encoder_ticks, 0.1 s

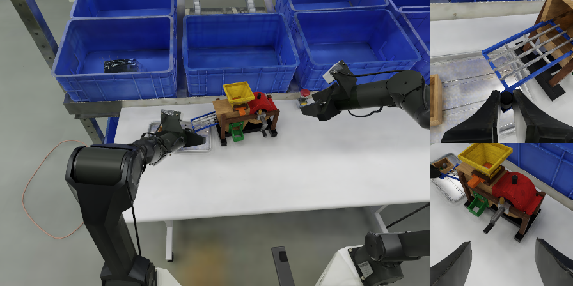R joints -7 77 -63 49 52 -70, 357 -193 251, 56 53 -64, 68 -73 0, 59. L joints -13 103 -46 45 -24 -45, 430 148 89, 72 -42 -56, -39 -90 18, 11. Camera -137 126 733, 62 -7 -78, -11 -99 0
1972,2922,1337,2608,2634,1253,59,1905,3224,1524,2562,1779,1534,11

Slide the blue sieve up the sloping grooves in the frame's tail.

1972,2922,1337,2608,2634,1253,60,1867,3236,1495,2523,1797,1551,0
